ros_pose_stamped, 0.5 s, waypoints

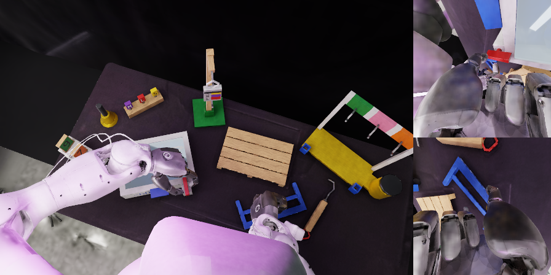R 346 -147 49, 33 -55 -77, -84 -54 3, 71, tips -62 -53 199, -58 -137 199, -27 -77 97, -7 -80 91, 11 -88 81. L 325 137 93, -29 -41 -87, 81 -58 0, 23, tips -47 79 192, -47 111 193, -27 77 97, -6 80 92, 12 87 83. Camera 179 28 1032, 32 10 -94, 28 -96 0
right_pose: {position: {x: 0.3463, y: -0.1473, z: 0.0490}, orientation: {x: 0.829, y: -0.445, z: 0.290, w: 0.174}}
right_gripper: {position: 0.0709}
right_thumb: {thumb_x: -0.0620, thumb_y: -0.0529, thumb_z: 0.1986}
right_index: {index_x: -0.0585, index_y: -0.1373, index_z: 0.1989}
right_middle: {middle_x: -0.0271, middle_y: -0.0773, middle_z: 0.0965}
right_ring: {ring_x: -0.0066, ring_y: -0.0800, ring_z: 0.0911}
right_little: {little_x: 0.0110, little_y: -0.0880, little_z: 0.0809}
left_pose: {position: {x: 0.3250, y: 0.1371, z: 0.0931}, orientation: {x: 0.859, y: 0.441, z: -0.230, w: 0.118}}
left_gripper: {position: 0.0228}
left_thumb: {thumb_x: -0.0474, thumb_y: 0.0788, thumb_z: 0.1923}
left_index: {index_x: -0.0467, index_y: 0.1106, index_z: 0.1928}
left_middle: {middle_x: -0.0272, middle_y: 0.0771, middle_z: 0.0971}
left_ring: {ring_x: -0.0064, ring_y: 0.0802, ring_z: 0.0922}
left_little: {little_x: 0.0120, little_y: 0.0873, little_z: 0.0831}

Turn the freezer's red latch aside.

right_pose: {position: {x: 0.3463, y: -0.1473, z: 0.0488}, orientation: {x: 0.829, y: -0.445, z: 0.290, w: 0.174}}
right_gripper: {position: 0.0739}
right_index: {index_x: -0.0584, index_y: -0.1372, index_z: 0.1989}
left_pose: {position: {x: 0.3259, y: 0.1340, z: 0.0757}, orientation: {x: 0.854, y: 0.452, z: -0.229, w: 0.121}}
left_gripper: {position: 0.0218}
